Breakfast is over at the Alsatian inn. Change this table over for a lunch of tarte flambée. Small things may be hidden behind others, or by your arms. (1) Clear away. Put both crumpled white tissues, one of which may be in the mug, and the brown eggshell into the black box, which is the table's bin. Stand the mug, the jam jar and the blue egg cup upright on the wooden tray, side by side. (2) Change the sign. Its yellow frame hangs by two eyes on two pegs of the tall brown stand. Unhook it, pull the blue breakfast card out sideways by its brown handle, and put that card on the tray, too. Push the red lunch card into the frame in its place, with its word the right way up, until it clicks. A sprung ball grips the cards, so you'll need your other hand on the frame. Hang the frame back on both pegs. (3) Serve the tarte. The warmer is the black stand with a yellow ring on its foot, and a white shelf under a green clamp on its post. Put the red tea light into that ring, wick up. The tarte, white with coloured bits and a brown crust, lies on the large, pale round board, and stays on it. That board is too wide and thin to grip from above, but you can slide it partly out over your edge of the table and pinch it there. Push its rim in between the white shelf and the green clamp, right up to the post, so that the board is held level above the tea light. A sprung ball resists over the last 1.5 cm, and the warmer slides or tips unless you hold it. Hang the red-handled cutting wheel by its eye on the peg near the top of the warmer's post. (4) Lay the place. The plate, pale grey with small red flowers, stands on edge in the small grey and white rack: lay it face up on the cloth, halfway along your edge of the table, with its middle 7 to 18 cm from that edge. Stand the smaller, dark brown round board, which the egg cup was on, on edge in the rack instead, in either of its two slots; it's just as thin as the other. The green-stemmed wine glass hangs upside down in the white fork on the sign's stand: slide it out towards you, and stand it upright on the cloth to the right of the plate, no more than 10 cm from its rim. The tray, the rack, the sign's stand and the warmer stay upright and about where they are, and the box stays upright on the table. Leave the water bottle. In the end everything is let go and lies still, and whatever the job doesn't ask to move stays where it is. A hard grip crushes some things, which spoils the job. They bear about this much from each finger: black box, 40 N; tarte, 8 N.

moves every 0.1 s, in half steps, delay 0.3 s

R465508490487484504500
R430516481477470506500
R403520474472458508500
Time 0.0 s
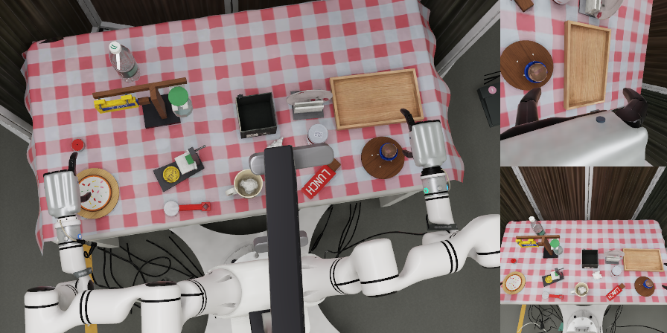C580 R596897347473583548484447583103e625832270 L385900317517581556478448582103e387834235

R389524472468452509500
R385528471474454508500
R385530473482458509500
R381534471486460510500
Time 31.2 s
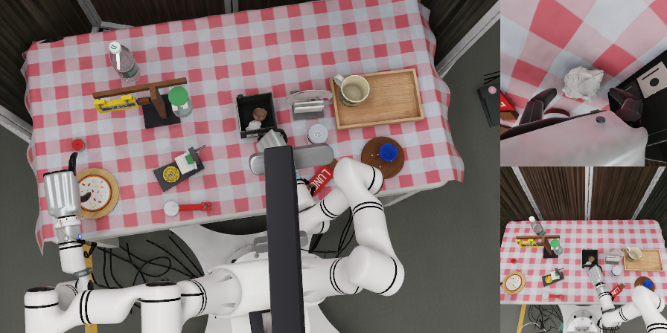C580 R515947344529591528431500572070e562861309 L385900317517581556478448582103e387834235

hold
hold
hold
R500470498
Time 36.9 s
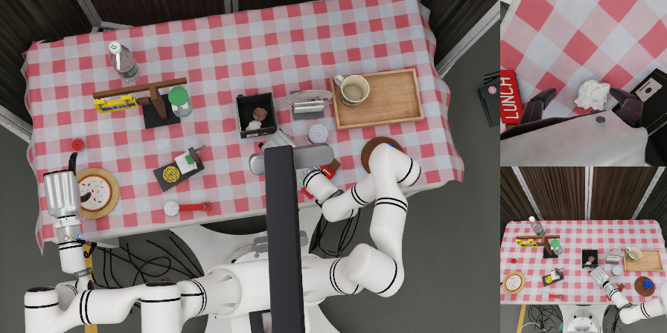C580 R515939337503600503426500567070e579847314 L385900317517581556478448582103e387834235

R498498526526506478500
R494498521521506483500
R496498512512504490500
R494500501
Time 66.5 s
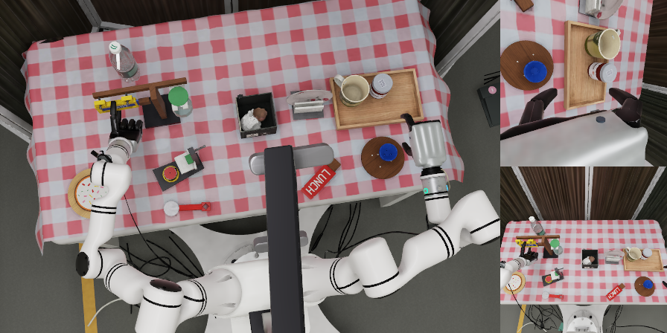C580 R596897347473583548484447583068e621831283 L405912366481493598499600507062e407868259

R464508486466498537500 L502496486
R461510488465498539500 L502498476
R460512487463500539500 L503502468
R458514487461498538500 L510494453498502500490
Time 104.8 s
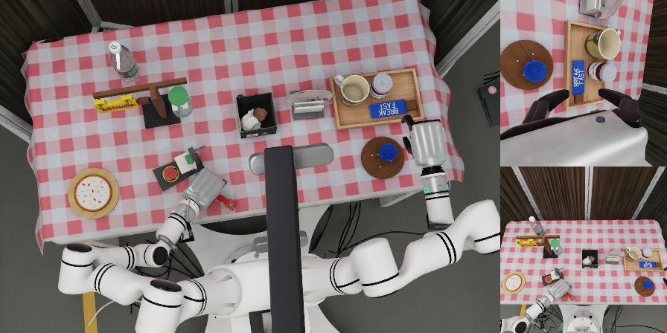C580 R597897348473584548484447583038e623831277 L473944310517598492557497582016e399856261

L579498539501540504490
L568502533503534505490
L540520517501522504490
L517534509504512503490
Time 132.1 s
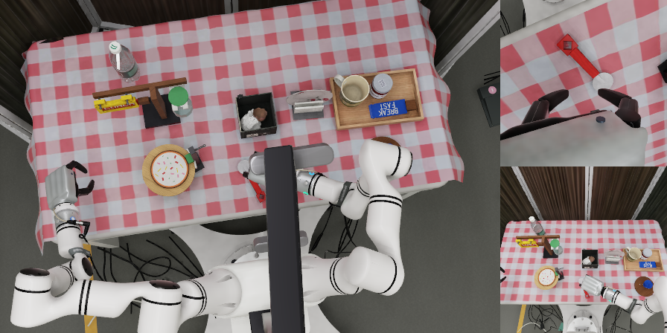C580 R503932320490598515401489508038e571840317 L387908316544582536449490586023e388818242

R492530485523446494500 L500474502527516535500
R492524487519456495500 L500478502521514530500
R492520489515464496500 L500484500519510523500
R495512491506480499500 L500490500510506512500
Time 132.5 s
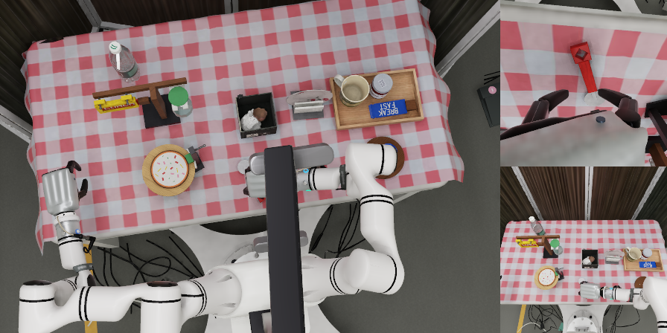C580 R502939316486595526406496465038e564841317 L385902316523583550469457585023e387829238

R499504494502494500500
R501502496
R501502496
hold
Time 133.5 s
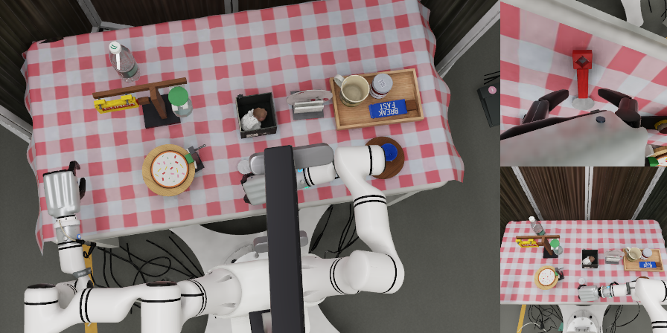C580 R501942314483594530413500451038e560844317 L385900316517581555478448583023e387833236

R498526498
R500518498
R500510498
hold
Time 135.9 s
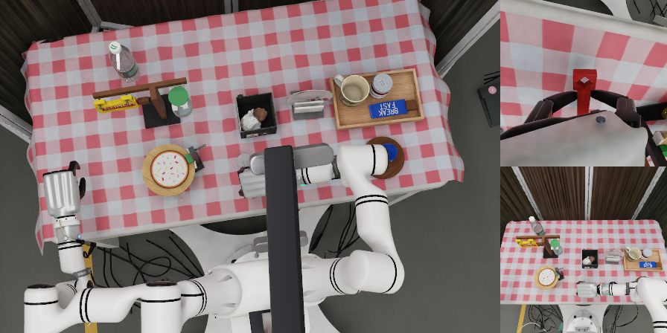C580 R496936317484598515405489472015e562841317 L385900316517581556478448583024e387833236

R472474524464540512490
R472478522461538514490
R474480524461538514490
R473480526461538516490
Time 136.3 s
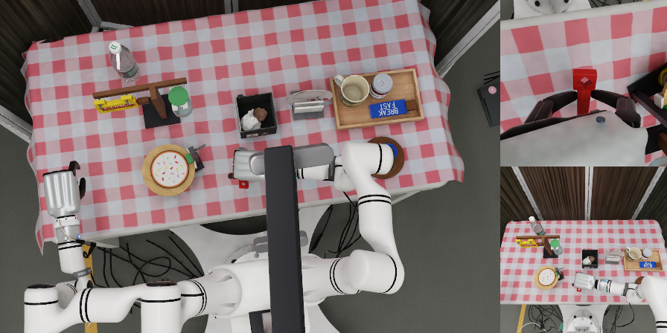C580 R490930321479598495402479502015e564840318 L385900316517581556478448583024e387833236

R472480524459536518490
R473480528459534518490
R475480530458532520490
R476482533458532520490
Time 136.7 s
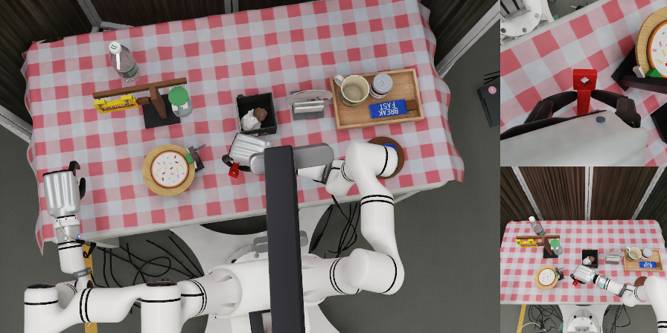C580 R484925328462589473412474540015e567842317 L385900316517581556478448583024e387833236

R475486530458532520490
R473488528458532522490
R473492526458530522490
R473494526458528522490
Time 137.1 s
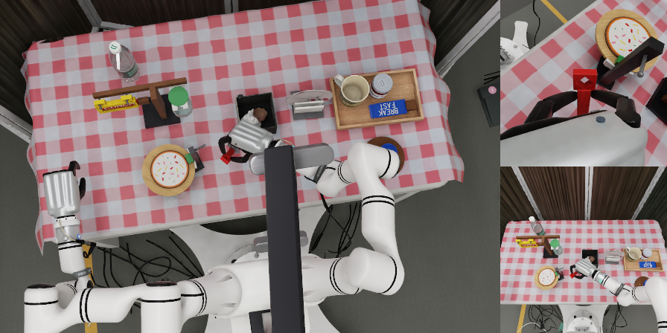C580 R479920335442571459428480567015e568845316 L385900316517581556478448583024e387833236

R474496522462526522490
R475498516467524519490
R473504506475518514490
R470506499482512511490
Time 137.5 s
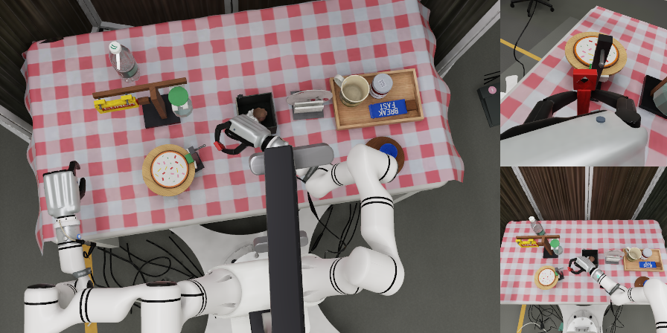C580 R474919340425549455445491583015e567849315 L385900316517581556478448583024e387833236

R482506497491506507490
R494502499
hold
hold
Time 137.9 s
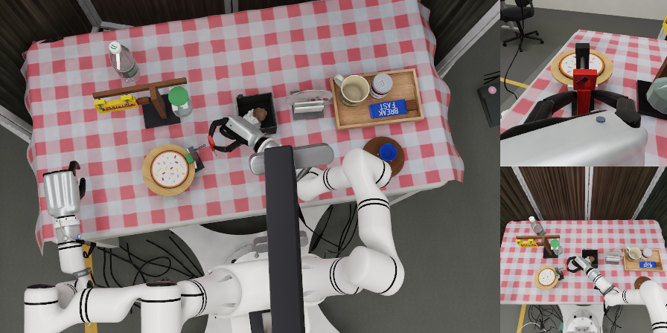C580 R469920341416535458455501589015e565854313 L385900316517581556478448583024e387833236

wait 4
R497502495504500499490
R494504489511502496490
R493504491507502497490
R489500490
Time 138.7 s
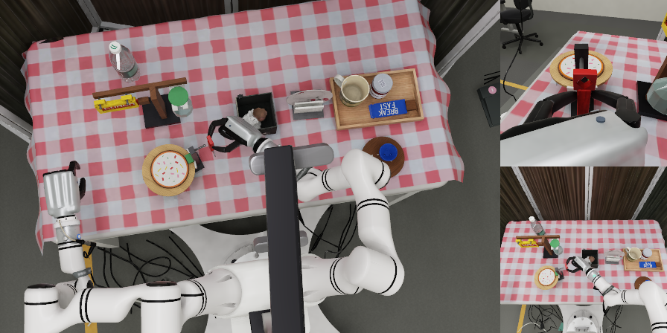C580 R468919341416535458456500590015e565855313 L385900316517581556478448583024e387833236

R489500494
R487500494
R487500492
R487498494
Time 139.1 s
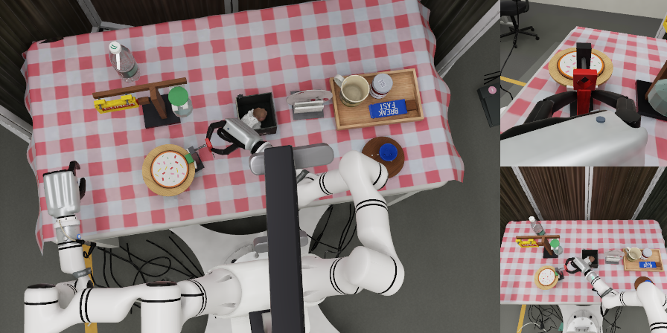C580 R467920340416538461457497590015e564856312 L385900316517581556478448583024e387833236

R485498492
R489500494
R489500494
R487500494
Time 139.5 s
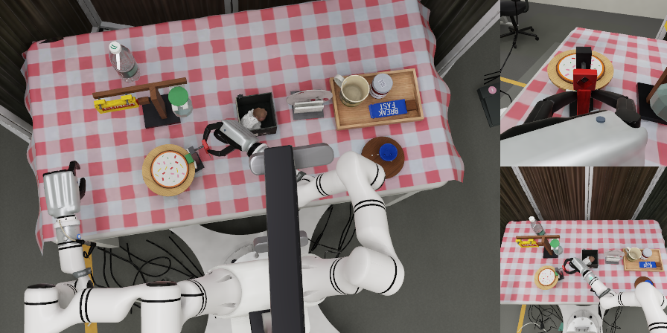C580 R465920339416538461457497590015e562857312 L385900316517581556478448583024e387833236

R487500492
R489502492
R489504494
R490506496
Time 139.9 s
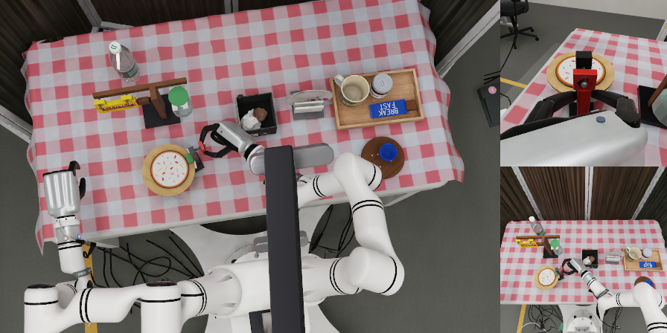C580 R462920337416537460456497590015e560857311 L385900316517581556478448583024e387833236

R496506497
hold
hold
hold
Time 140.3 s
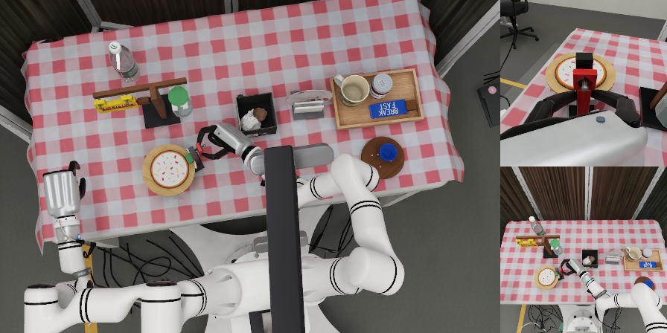C580 R461921337416537461457497590015e559858311 L385900316517581556478448583024e387833236

hold
R500502500500500500529
R500502500500500500529
R500500500500498500518
R500500500500500500505
hold
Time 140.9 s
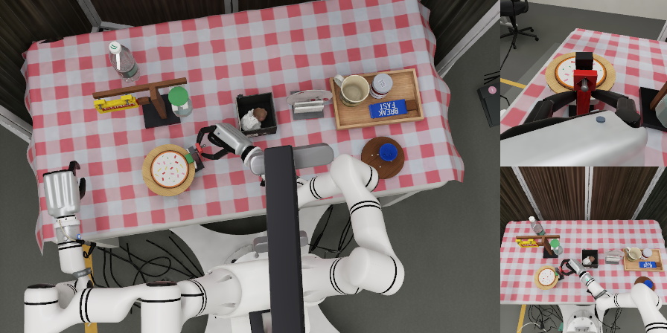C580 R461921337416537461457497590032e559859311 L385900316517581556478448583024e387833236

hold
hold
hold
R534486514500500498540
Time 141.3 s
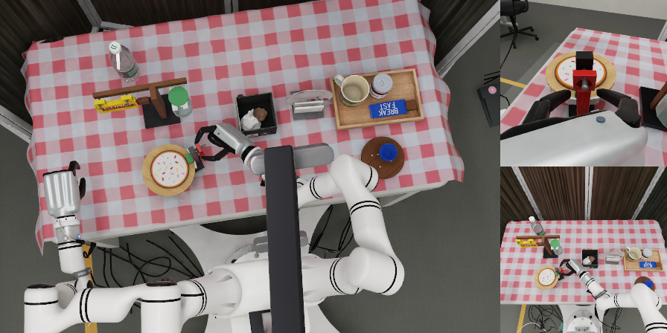C580 R461921337416538461456497590033e559858311 L385900316517581556478448583024e387833236

R569472525501500496540
R610472532508502485523
R629476519512504476509
R636480512513506472506
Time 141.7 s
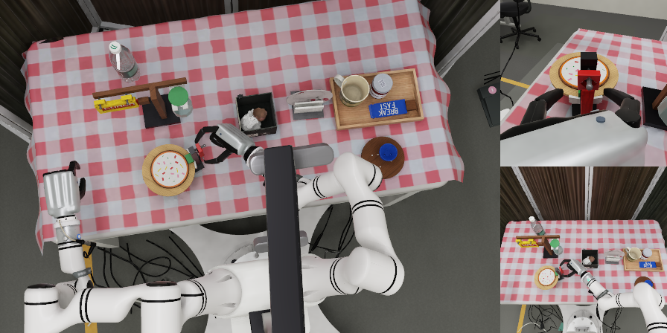C580 R465920337417538460456498590060e563856312 L385900316517581556478448583024e387833236

R636482510515506470505
R638492512513506468500
R637498516513508468500
R639508520514508466500
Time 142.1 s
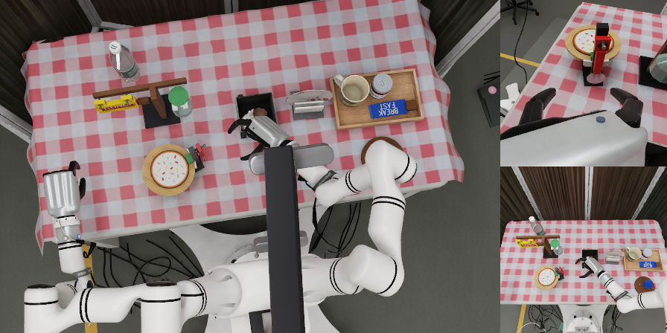C580 R494915341426558467457497590073e580840315 L385900316517581556478448583024e387833236

R636516522514508466500
R635520520514508466500
R635520518511508467500
R636520512511508467500
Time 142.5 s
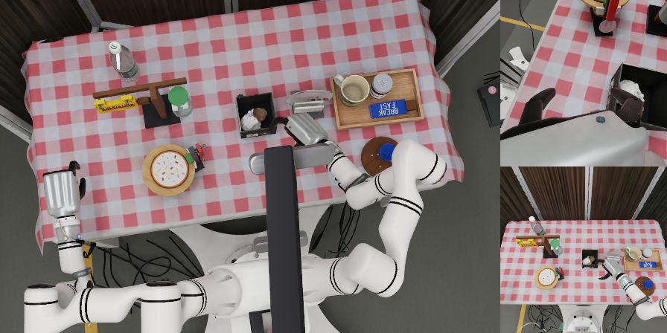C580 R518916343439575475460498592073e590830313 L385900316517581556478448583024e387833236

R636518510513506468500
R635522504511506469500
R637524502511506467500
R635528494511504467500
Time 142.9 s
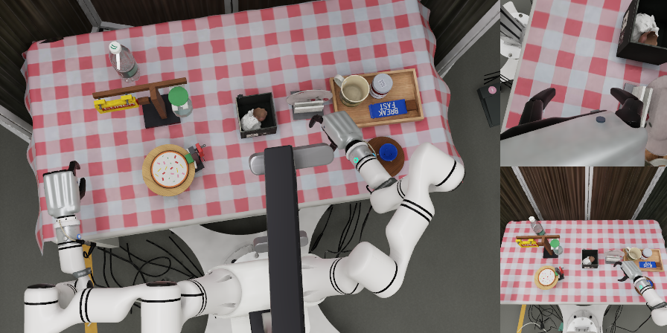C580 R545921346458589485464499593073e598824308 L385900316517581556478448583024e387833236

R632532487511504467500
R620536483509504469500
R604536480506504473500
R582530483506502479500
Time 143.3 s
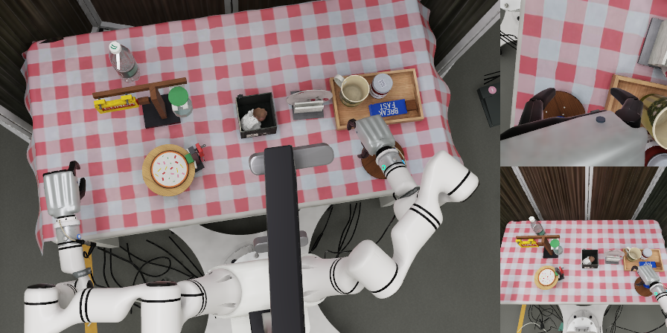C580 R572926346479598494467499594073e605825303 L385900316517581556478448583024e387833236

R569524487505502483500
R535512494504500490500
R511504498
hold
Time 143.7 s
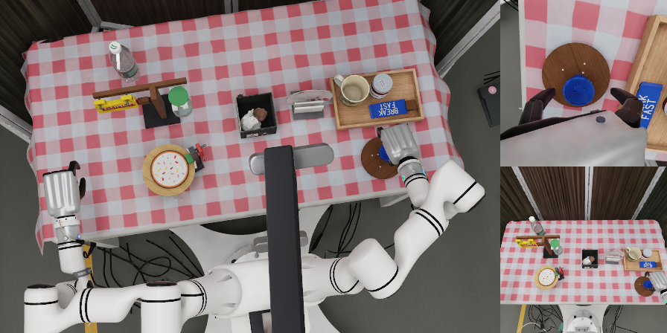C580 R594933342499600499469500595073e609830299 L385900316517581556478448583024e387833236

hold
hold
hold
R498516500
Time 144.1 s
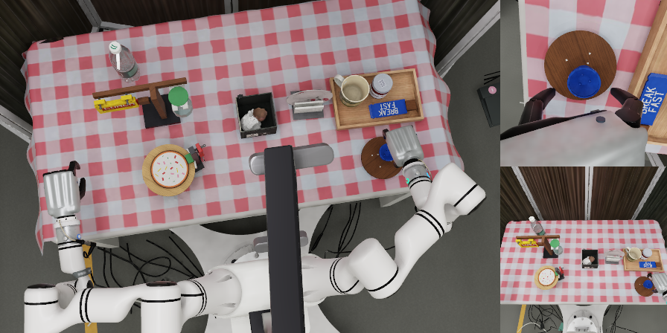C580 R596934342500600500469500595073e610832298 L385900316517581556478448583024e387833236

R498532500
R498538500
R498534500
R498524500
R500520498
R502510500
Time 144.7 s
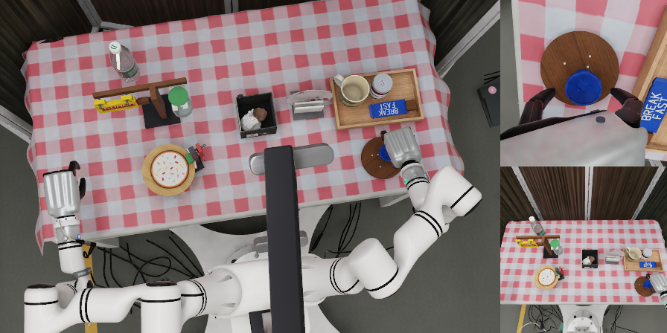C580 R595940342501600500468500595073e610837298 L385900316517581556478448583024e387833236

R500504500
hold
hold
R500500500500502500460
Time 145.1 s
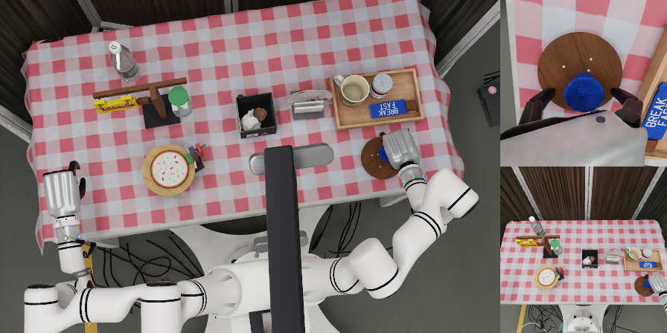C580 R595942342500600500468500595073e609840297 L385900316517581556478448583024e387833236

R500500500500502500460
R498500500498500502460
R500500500500500500460
R500500500500500500460
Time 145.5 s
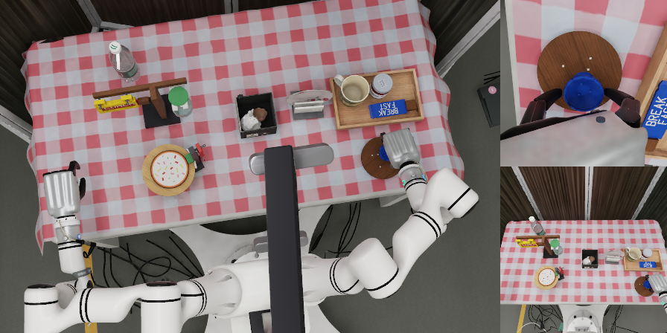C580 R595942342500600500469500595051e609840297 L385900316517581556478448583024e387833236

R500500500500500500460
hold
hold
R504468501500504500490
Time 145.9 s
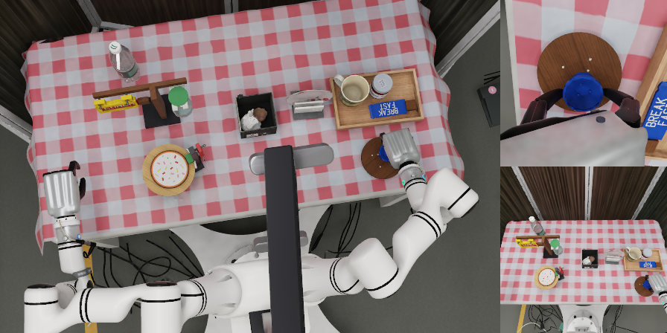C580 R595942342500600500469500595051e610838298 L385900316517581556478448583024e387833236

R508436501502510500490
R520448550504524501490
R530476592504538503490
R524484611502536502490
R524482617500532500490
R525488622502534500490
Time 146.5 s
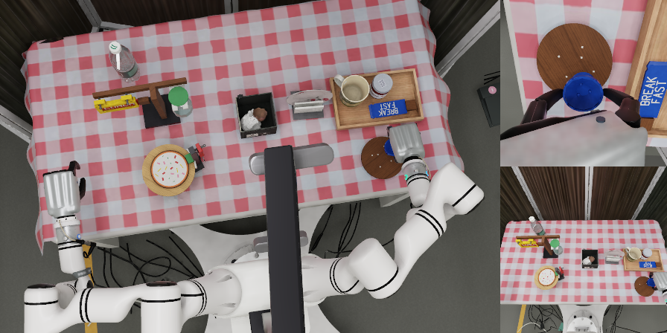C580 R599935347500600500482500598051e609832299 L385900316517581556478448583024e387833236

R527498622502536500490
R520504615500538502490
R516500614500540502490
R503506592500532502490
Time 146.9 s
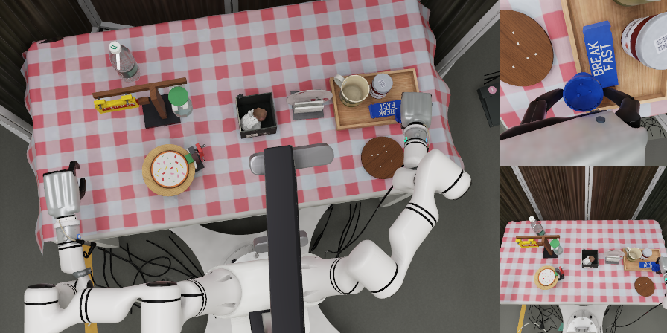C580 R607933374500600501513499599051e599831308 L385900316517581556478448583024e387833236

R489514569500524502490
R487536532500512502490
R486544514
R496538497
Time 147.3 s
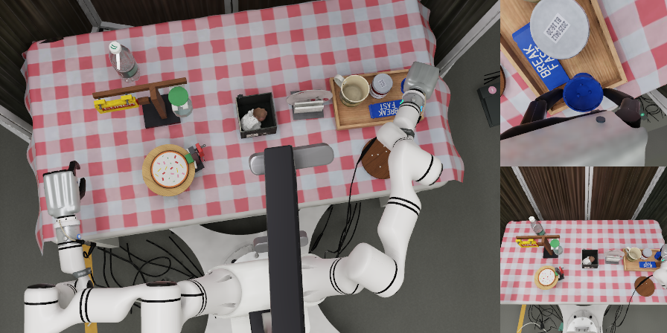C580 R610933391501600500534500594051e588836313 L385900316517581556478448583024e387833236

R500520498
R502506502
hold
hold
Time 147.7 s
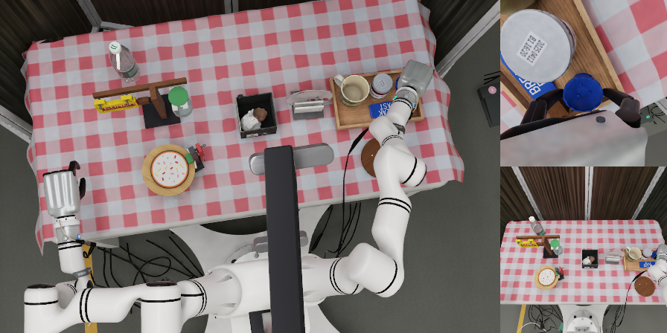C580 R608940394500600500537500593051e582845313 L385900316517581556478448583024e387833236

hold
R502500498498500498537
R502500498498500498537
R498498502500500500526
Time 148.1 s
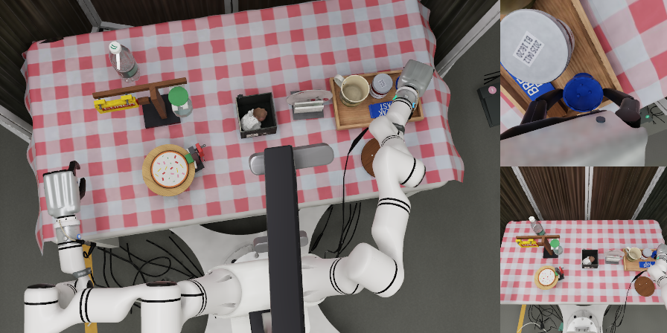C580 R608941394500600500537500593051e582846313 L385900316517581556478448583024e387833236

R498498502500500500507
R498500502500500500505
hold
hold
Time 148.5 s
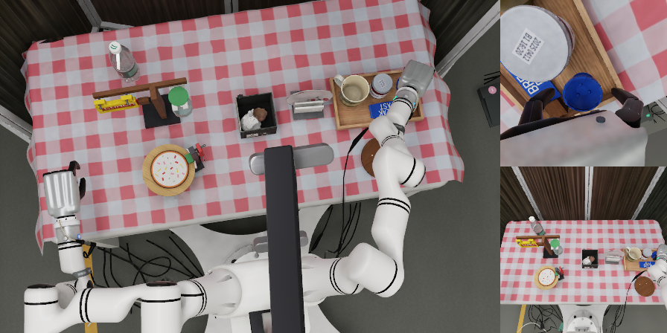C580 R609941394500600499537500593075e582846313 L385900316517581556478448583024e387833236

hold
R500464498
R499430496500498500500
R480406485507482495500
R453406464509468491500
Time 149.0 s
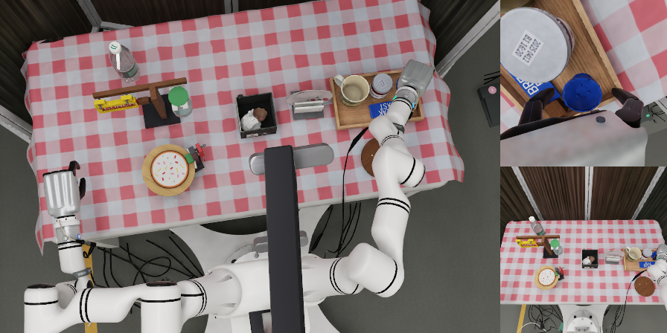C580 R607940392500600498537502593076e583841313 L385900316517581556478448583024e387833236

R420434459509468493500
R402450470514476500500
R386470481515482507500
R383482487517488509500
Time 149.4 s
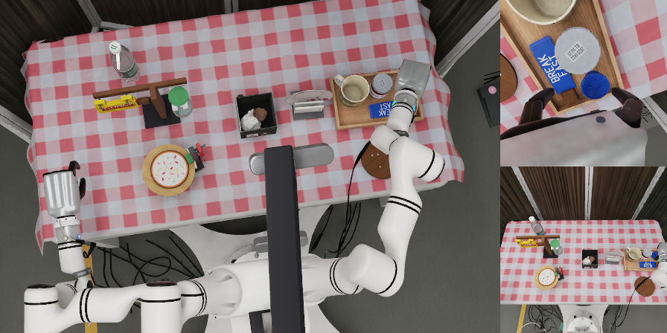C580 R599923387504600504521495598076e587827314 L385900316517581556478448583024e387833236

R379490484515484508500
R376500478511478508500
R383500475511476508500
R383502471509474506500
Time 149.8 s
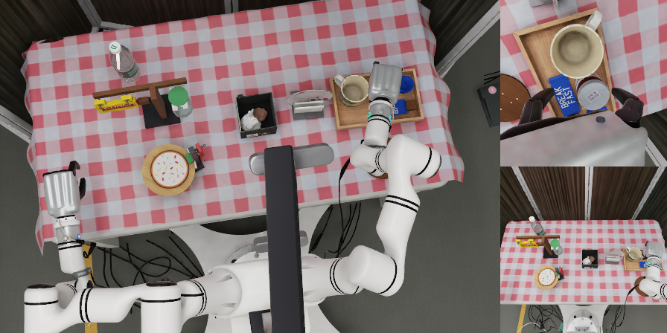C580 R575918384498599516509485598076e583827316 L385900316517581556478448583024e387833236

R395500473509478506500
R404494478509482508500
R437480492512496514500
R459466503515508521500
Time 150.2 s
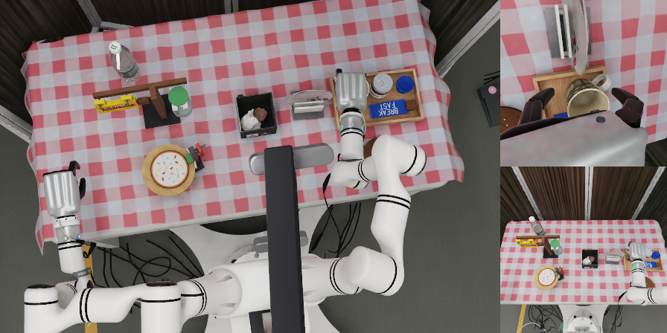C580 R551918379490597522493478597076e578832317 L385900316517581556478448583024e387833236

R485476506510508512500
R498496500
hold
hold
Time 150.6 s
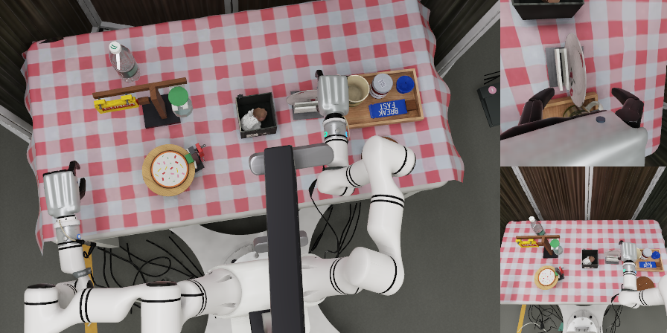C580 R542913378481594529495469595076e574836317 L385900316517581556478448583025e387833236

hold
hold
hold
hold
hold
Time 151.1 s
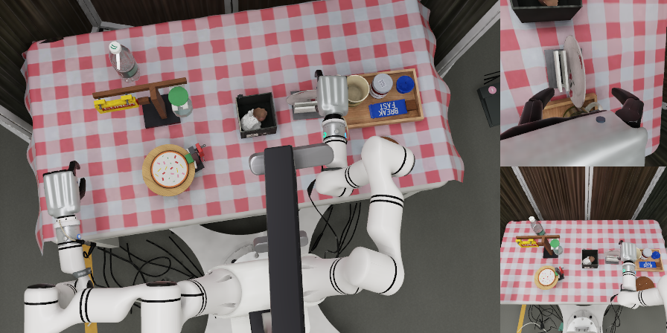C580 R541913378481594530496469595076e574837317 L385900316517581556478448583025e387833236

R497518506500500500460
R492536511500500500460
R489542508498500502479
R491540507
R493530507
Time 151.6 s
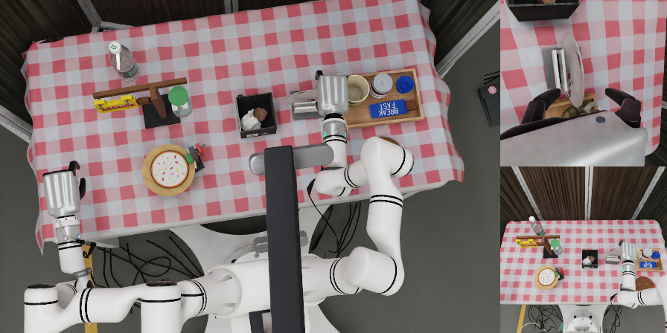C580 R541915379481593530497468595049e574839317 L385900316517581556478448583025e387833236

R493522505
R495510503
R498504500
hold
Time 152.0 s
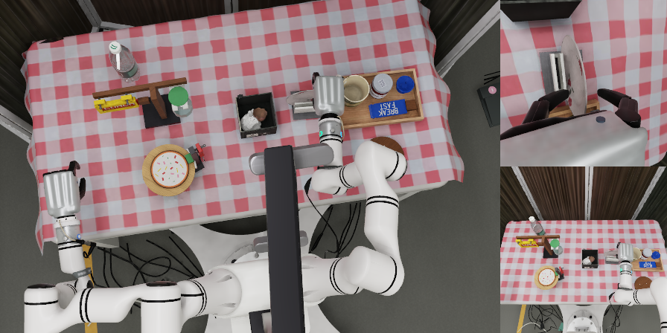C580 R540922381481594530497469595037e572844316 L385900316517581556478448583025e387833236

hold
R498500500500498500466
R498500500500498500466
hold
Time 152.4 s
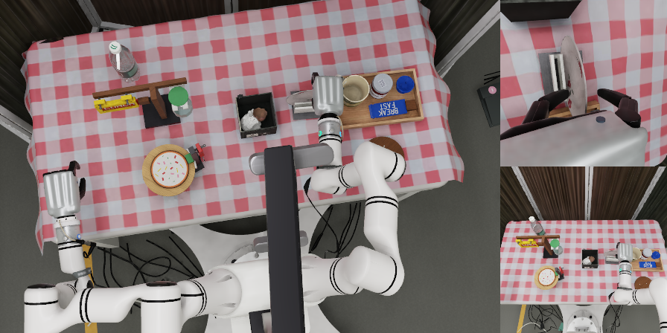C580 R540923381481594530497469595037e571845316 L385900316517581556478448583025e387833236

hold
hold
hold
R500486500
